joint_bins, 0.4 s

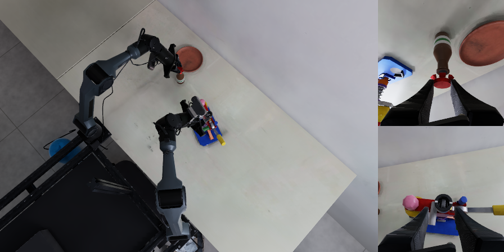R joints 52 110 -94 -44 64 80, 388 -35 227, 70 -16 -70, -23 -97 -1, 42. L joints 3 122 -98 -29 58 -113, 487 232 138, 31 -40 -86, 79 61 0, 28. Camera 105 -255 1337, 18 20 -96, 73 -68 0

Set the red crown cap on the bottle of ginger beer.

128 128 128 128 128 128 104 128 128 128 128 128 128 66
